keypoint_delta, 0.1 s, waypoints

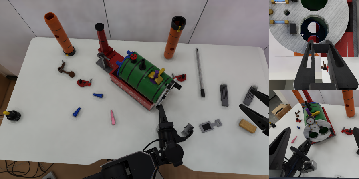R 317 449 158, -68 10 73, 69 41 59, 97. L 102 655 195, -11 -1 99, 1 100 1, 20. Camera 729, 0 92 39, 100 0 0

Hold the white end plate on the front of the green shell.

R500500500497499499505502503 L495500504501480499502519499
